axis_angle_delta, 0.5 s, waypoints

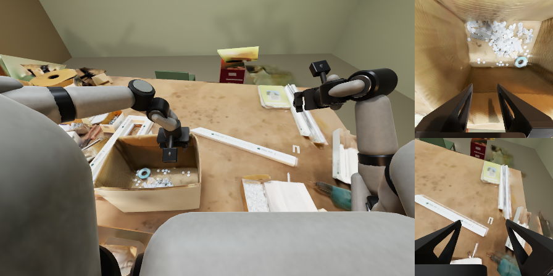R 553 -309 345, 75 -13 -65, 2 -98 21, 89. L 436 170 209, 4 2 -100, -4 100 1, 49. Base. Camera 62 58 659, 70 0 -72, 0 -100 0

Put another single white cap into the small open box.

right position: 0.0 0.0 0.0; rotation: 0.77 -0.57 0.30 0.1
left position: 0.8 -0.9 -16.2; rotation: -0.67 0.50 -0.55 0.6; gripper: 5.0
base: 0.0 0.0 0.0
